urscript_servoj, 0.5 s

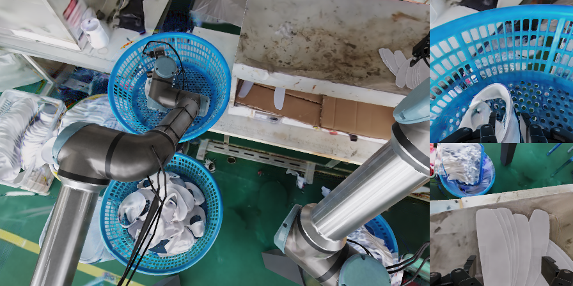R joints 36 -60 77 -103 -89 -18, 505 -767 42, -2 6 -100, 58 81 4, 83. L joints 61 -14 53 -155 -69 155, 911 63 -268, 52 11 -84, 4 -99 -10, 34. Camera 146 -13 779, 34 -7 -94, -23 -97 -1
servoj([0.6262, -1.0439, 1.3352, -1.7935, -1.5575, -0.3213]) # right
rq_move(13) # right
servoj([1.0673, -0.2468, 0.9327, -2.7054, -1.2091, 2.7067]) # left
rq_move(156) # left

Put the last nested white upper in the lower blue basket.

servoj([0.6257, -1.0399, 1.3328, -1.7929, -1.5575, -0.3230]) # right
rq_move(11) # right
servoj([1.0664, -0.2494, 0.9344, -2.7063, -1.2088, 2.7046]) # left
rq_move(155) # left
